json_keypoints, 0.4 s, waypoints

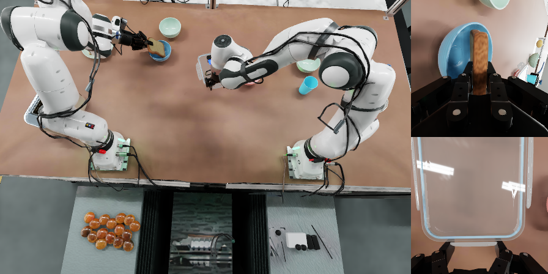R 334 -36 83, 0 0 -100, 25 -97 0, 69. L 576 360 108, 21 -78 -59, 15 -57 81, 20. Camera -260 12 1116, 28 0 -96, 4 -100 1
{"right": {"points": [334.7, -35.8, 202.5, 322.9, 6.9, 82.5, 345.4, -78.7, 82.5]}, "left": {"points": [550.1, 454.0, 178.8, 578.7, 349.0, 124.5, 572.7, 371.9, 91.8]}}

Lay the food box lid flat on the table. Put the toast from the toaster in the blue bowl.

{"right": {"points": [334.9, -35.8, 202.5, 328.0, -12.4, 82.5, 340.5, -59.7, 82.5]}, "left": {"points": [549.9, 454.1, 178.9, 579.7, 344.0, 131.8, 571.1, 376.7, 85.1]}}
